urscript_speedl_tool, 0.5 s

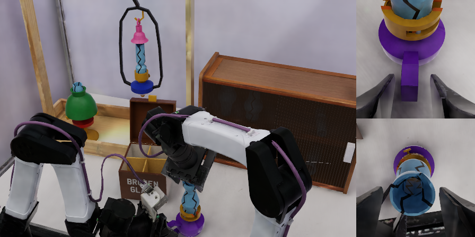R 28 714 781, 27 82 51, 88 0 -47, 62. L -25 847 745, 81 26 52, 54 -3 -84, 37. Camera 884, 0 55 83, 100 0 0

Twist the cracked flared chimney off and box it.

speedl(in_tool([0.000, -0.001, 0.001, 0.01, 0.00, -0.01]), a=5) # right
rq_move(191) # right
speedl(in_tool([0.000, -0.001, 0.000, 0.00, -0.01, 0.00]), a=5) # left
rq_move(149) # left
